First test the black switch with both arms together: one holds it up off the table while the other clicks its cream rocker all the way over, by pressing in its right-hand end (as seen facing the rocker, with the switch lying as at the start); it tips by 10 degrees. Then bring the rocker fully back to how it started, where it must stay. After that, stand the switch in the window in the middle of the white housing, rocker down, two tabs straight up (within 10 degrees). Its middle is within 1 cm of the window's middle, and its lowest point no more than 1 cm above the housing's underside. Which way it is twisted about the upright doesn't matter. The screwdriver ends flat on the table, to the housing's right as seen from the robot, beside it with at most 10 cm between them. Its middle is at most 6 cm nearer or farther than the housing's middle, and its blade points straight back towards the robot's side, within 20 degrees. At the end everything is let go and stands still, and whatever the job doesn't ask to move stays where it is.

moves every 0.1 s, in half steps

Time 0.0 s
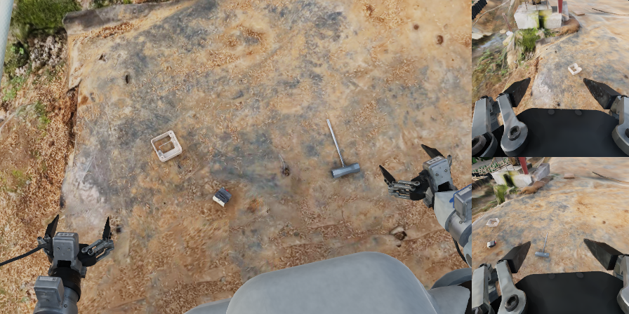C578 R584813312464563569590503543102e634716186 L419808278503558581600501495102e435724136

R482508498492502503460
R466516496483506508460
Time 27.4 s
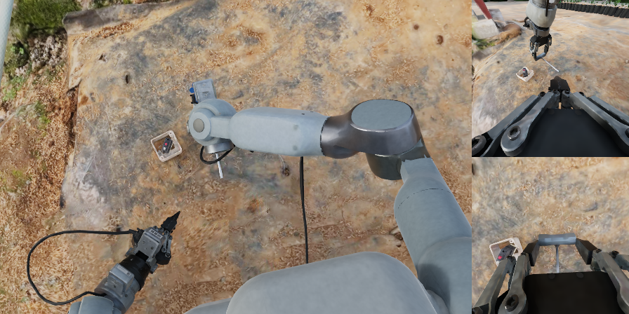C578 R483857337495598521598501520066e559737297 L467827280547549573584501446000e428738151

R496536497
R498540498
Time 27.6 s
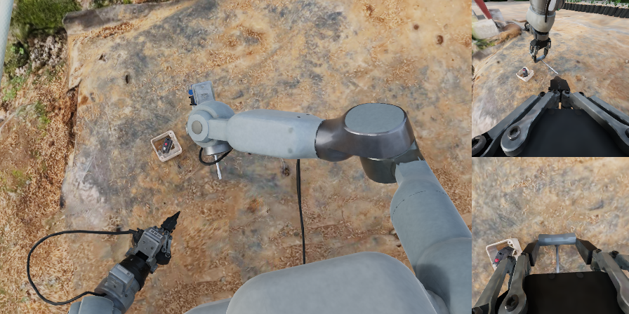C578 R481861337495598521598501520066e556739296 L467827280547549573584501446000e428738151

R502530498
R506520499e494516485
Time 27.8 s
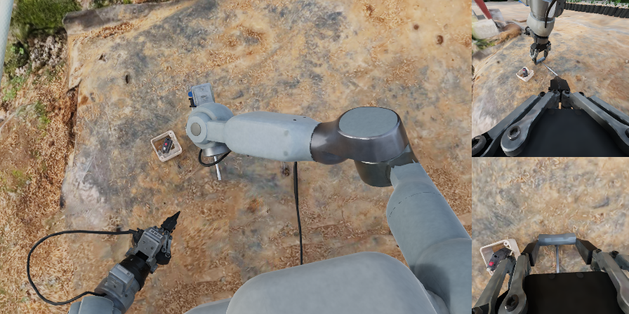C578 R482864337495598522598501520066e555740295 L467827280547549573584501446000e428738151

R504510501e502512488
R501506496
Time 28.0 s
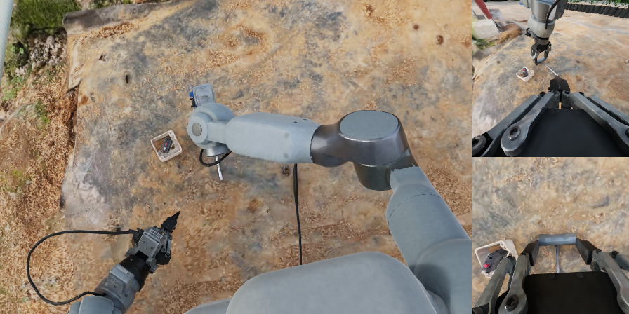C578 R482865337495598521598500520066e555741294 L467827280547549573584501446000e428738151

hold
hold
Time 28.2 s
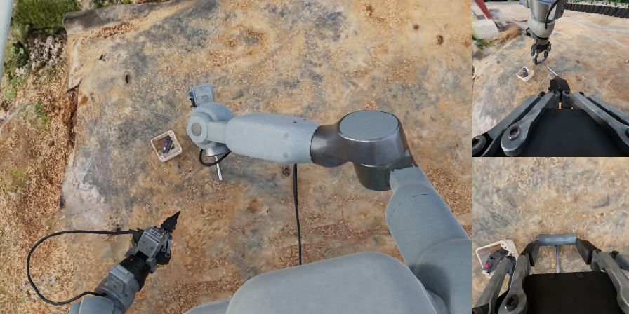C578 R482865337495598521598501520066e555741294 L467827280547549573584501446000e428738151

R500502498500500500518
R500502498500500500518
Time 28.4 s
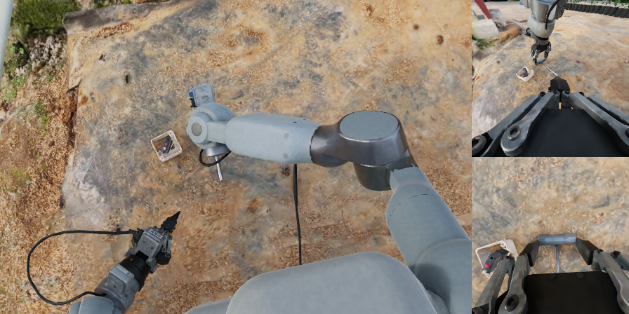C578 R482865337495598521598500520073e555741293 L467827280547549573584501446000e428738151

R500502498500500500515
R500500498500500500505
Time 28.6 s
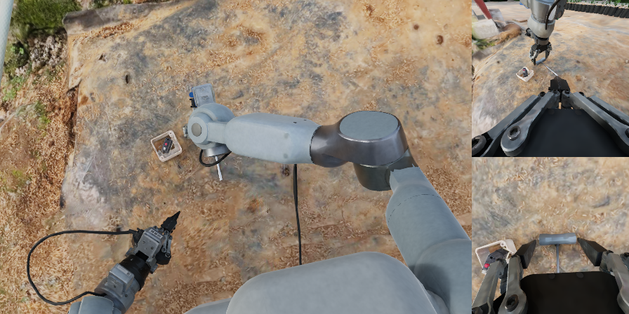C578 R482865337495598521598500520082e555741293 L467827280547549573584501446000e428738151

hold
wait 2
R500492498
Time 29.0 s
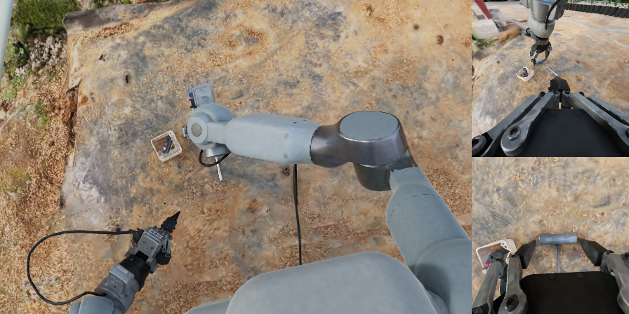C578 R482865337495598521598500520083e555741293 L467827280547549573584501446000e428738151

R501484496
R503464496
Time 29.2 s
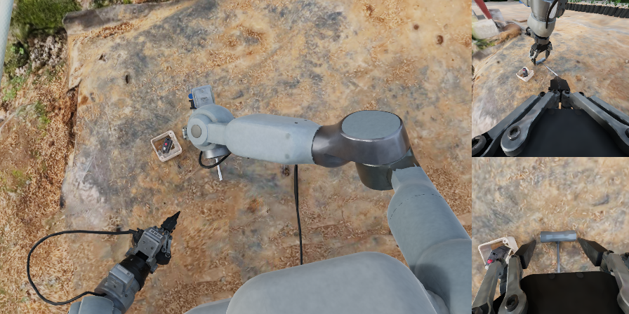C578 R482863336496598521598500520083e557741294 L467827280547549573584501446000e428738151

R502446498
R498426500
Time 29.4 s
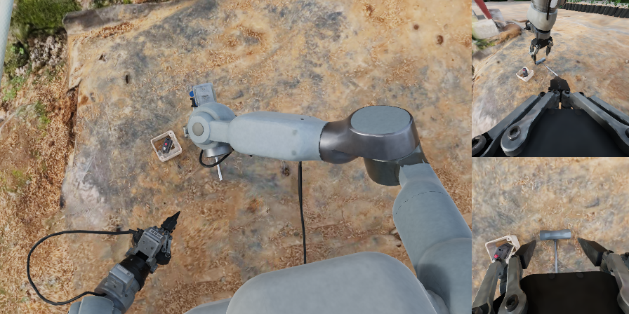C578 R483857336496598521598500519083e560739296 L467827280547549573584501446000e428738151

R494416499
R492430501e531494506
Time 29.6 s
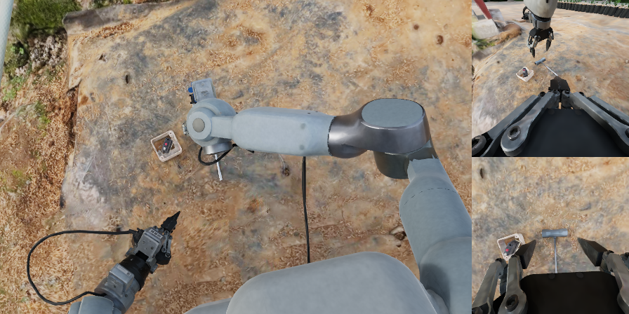C578 R483850336496598522598500520083e563737298 L467827280547549573584501446000e428738151

R494448501e522502499
R497478496
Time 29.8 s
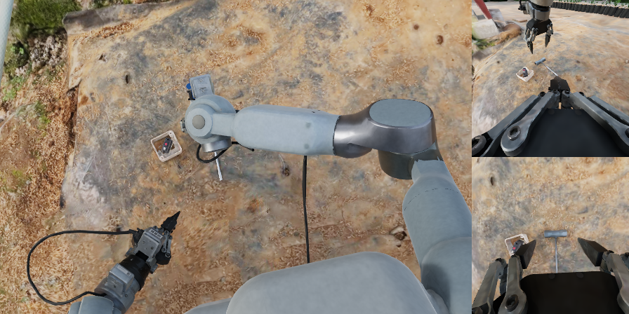C578 R482846336495597522598500520083e565737298 L467827280547549573584501446000e428738151

R500494498
hold
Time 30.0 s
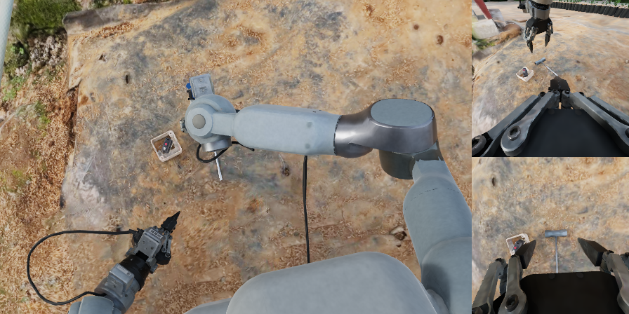C578 R482845336495598522598501520083e565737298 L467827280547549573584501446000e428738151

hold
hold
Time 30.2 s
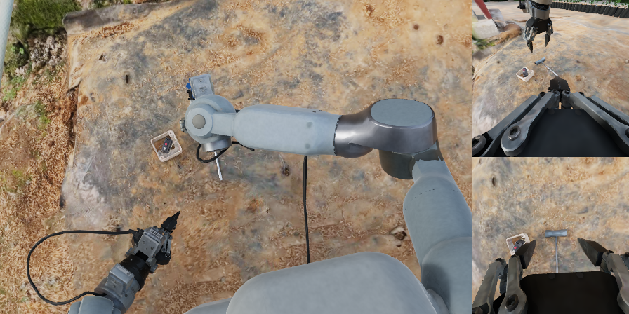C578 R482845336495598522598501520083e565737298 L467827280547549573584501446000e428738151

hold
hold
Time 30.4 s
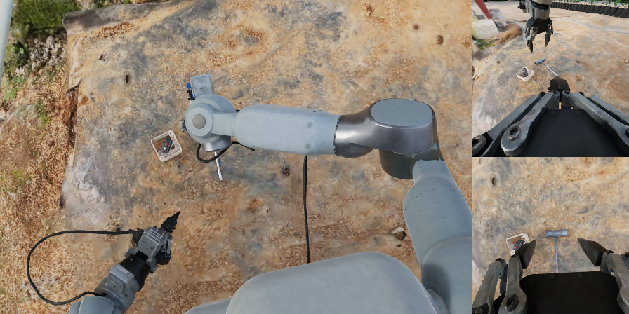C578 R482845336495598522598501520083e565737298 L467827280547549573584501446000e428738151

hold
hold
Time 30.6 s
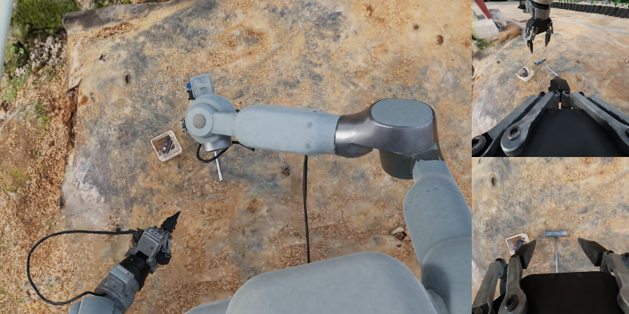C578 R482845336495598521598501520083e565737298 L467827280547549573584501446000e428738151

hold
hold
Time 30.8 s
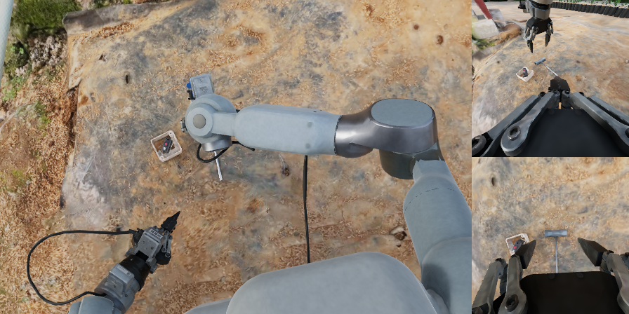C578 R482845336495598521598501520083e566737298 L467827280547549573584501446000e428738151

hold
hold
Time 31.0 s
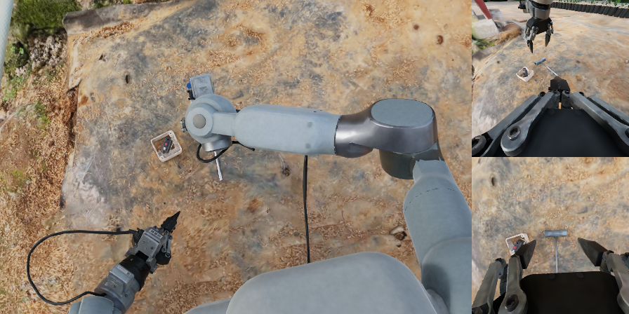C578 R482845336495598521598501520083e566737298 L467827280547549573584501446000e428738151

done
